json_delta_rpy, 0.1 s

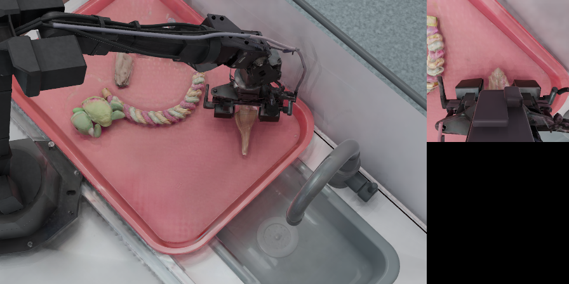R 314 -109 27, 1 0 -100, 69 -73 1, 33. Camera 17 -371 787, 28 31 -91, 75 -67 0

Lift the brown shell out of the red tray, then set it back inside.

{"arm": {"position": {"x": 0.5, "y": -0.6, "z": 0.8}, "grip": 0.00}}
